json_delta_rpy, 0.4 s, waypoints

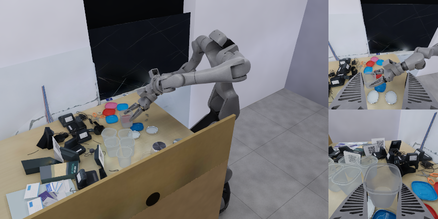R 569 -130 126, 85 12 -51, 14 -99 -1, 84. L 466 17 402, 6 -83 -55, -100 -7 0, 118. Camera 897 1481 1294, -28 -77 -56, -94 34 0

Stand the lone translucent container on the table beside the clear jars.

{"right": {"position": {"x": -82.8, "y": 62.3, "z": -1.1}, "rotation": {"roll": 0.4, "pitch": -0.5, "yaw": 26.4}, "grip": 0.66}, "left": {"position": {"x": 0.0, "y": -0.1, "z": 0.1}, "rotation": {"roll": 0.1, "pitch": 0.0, "yaw": 0.0}, "grip": 0.99}}
